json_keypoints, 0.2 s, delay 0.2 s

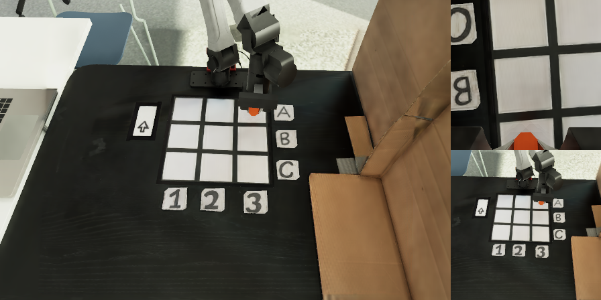R 155 102 46, 30 -2 -95, -9 -100 0, 26. Camera 679 21 699, -51 0 -86, -2 100 1
{"arm": {"points": [118.4, 104.9, 160.6, 156.9, 124.7, 46.4, 152.9, 79.3, 46.2]}}

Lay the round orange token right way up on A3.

{"arm": {"points": [60.9, 108.6, 142.6, 139.2, 112.7, 51.3, 137.8, 92.7, 51.3]}}
